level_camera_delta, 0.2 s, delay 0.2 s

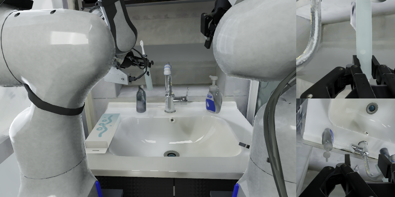R 209 70 672, -11 92 37, -96 -1 -27, 53. L -16 166 901, 62 35 71, -76 4 65, 23. Camera 375, -2 34 94, 100 5 0

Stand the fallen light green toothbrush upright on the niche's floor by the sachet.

R508499503497498498499 L501512499501498504477
